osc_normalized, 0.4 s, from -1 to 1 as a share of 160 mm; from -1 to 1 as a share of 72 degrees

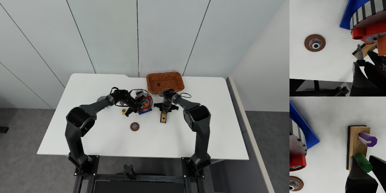R 349 -163 64, 0 -1 -100, -13 -99 1, 29. L 315 6 143, 2 -46 -89, 66 -66 36, 16. Camera -117 -13 1014, 52 -1 -85, 2 -100 2

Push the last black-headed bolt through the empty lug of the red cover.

[0.000, 0.000, 0.000, 0.000, 0.000, 0.000, 0.39, 0.033, 0.019, -0.040, 0.000, -0.002, 0.000, 1.00]
